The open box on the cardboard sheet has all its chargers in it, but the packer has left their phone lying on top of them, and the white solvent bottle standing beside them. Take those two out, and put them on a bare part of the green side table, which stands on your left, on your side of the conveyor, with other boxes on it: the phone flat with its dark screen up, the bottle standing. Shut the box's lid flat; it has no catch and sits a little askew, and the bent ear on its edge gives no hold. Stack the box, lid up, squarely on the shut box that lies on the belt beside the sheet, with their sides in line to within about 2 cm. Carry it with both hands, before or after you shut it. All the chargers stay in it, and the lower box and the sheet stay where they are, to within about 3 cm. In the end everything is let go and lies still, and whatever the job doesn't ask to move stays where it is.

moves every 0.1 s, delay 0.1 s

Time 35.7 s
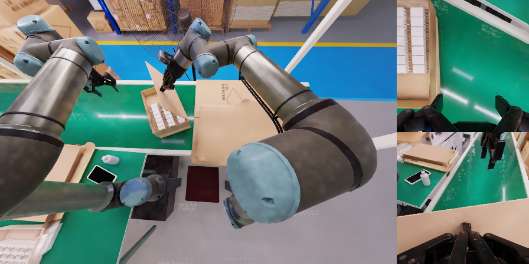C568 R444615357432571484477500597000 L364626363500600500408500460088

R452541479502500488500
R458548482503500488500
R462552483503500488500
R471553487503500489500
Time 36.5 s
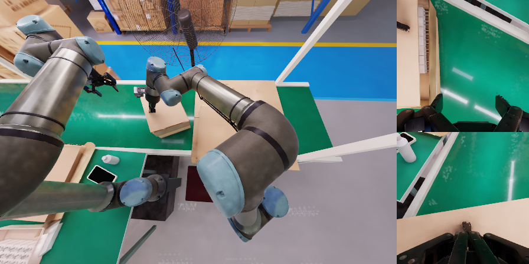C568 R416650345455589489477500597000 L364626363500600500408500460088

R494530497500500497500
R496521498
R497516498500500498500
R499508499
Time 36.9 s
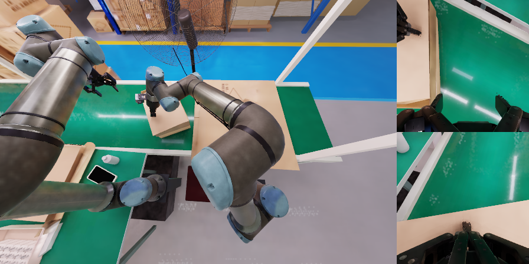C568 R414659344458590490477500597000 L364626363500600500408500460088

R499504499
hold
hold
R500491500
R500480500
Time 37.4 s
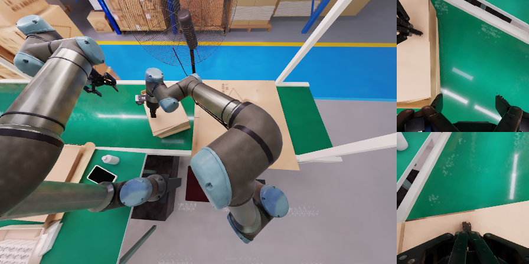C568 R414660344459591490477500597000 L364626363500600500408500460088

R505464501500500500514
R509453503501500500510
R529452508501500500527
R546455512500500500515
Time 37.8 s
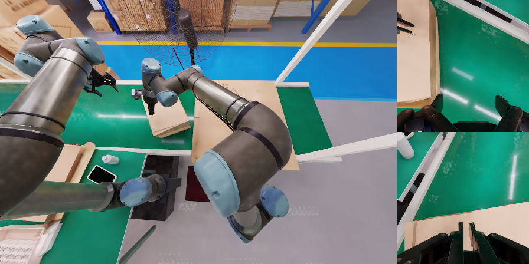C568 R416648344459591490477500597012 L364626363500600500408500460088

R564465515500500501537
R568471516500500501523
R571476516500500500539
R569476516500500500526
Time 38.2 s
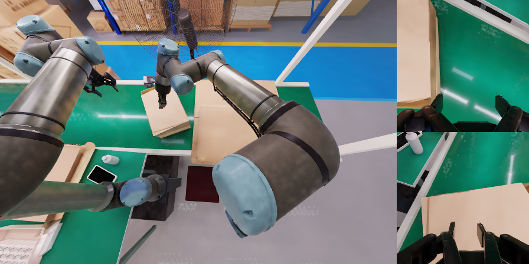C568 R439635349459591490477500597044 L364626363500600500408500460088

R561479513500500500533
R553482512501500500522
R539486509500500500519
R532489507500500500507
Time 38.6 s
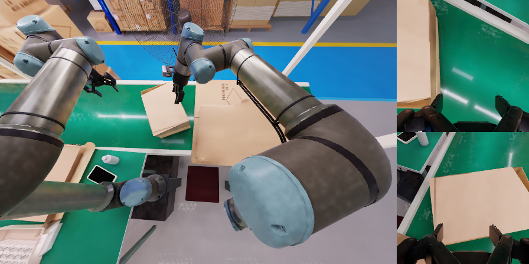C568 R458629354459591490477501597080 L364626363500600500408500460088

R517494503500500500507
R507496502
hold
hold
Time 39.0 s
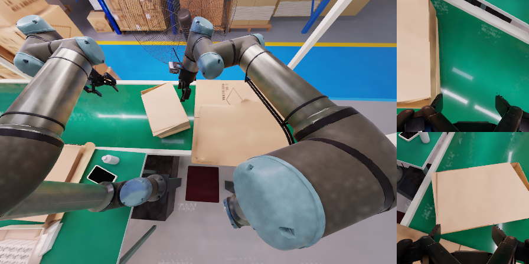C568 R466626356459591490477500597087 L364626363500600500408500460088

hold
hold
hold
hold
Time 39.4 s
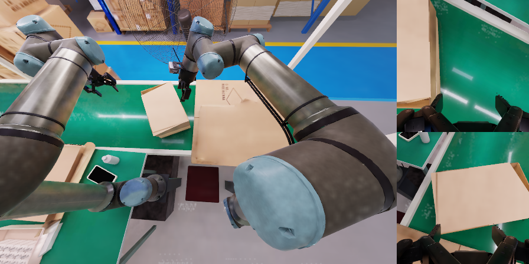C568 R466626356459591490477500597087 L364626363500600500408500460088

hold
hold
hold
hold
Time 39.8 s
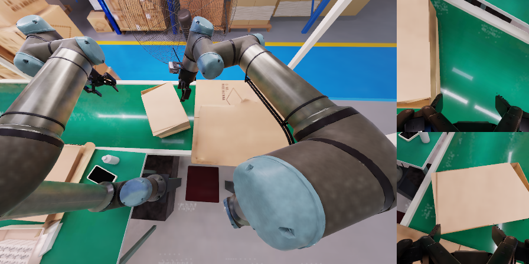C568 R466626356459591490477500597087 L364626363500600500408500460088

hold
hold
hold
hold
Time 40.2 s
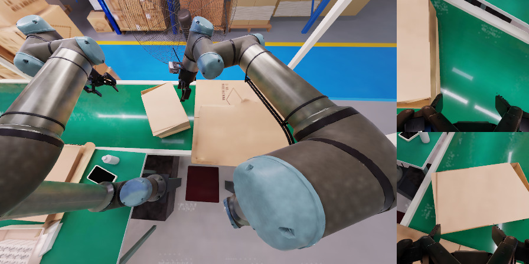C568 R466626356459591490477500597087 L364626363500600500408500460088

done
